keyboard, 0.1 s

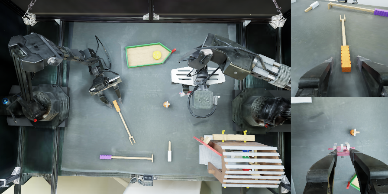R 138 624 61, 0 91 -42, -100 0 2, 20. L -159 857 30, 41 27 -87, -91 -1 -42, 42. Camera 870, -2 100 7, 100 2 0

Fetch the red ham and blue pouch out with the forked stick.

R> x20 L> d1 w1 x4
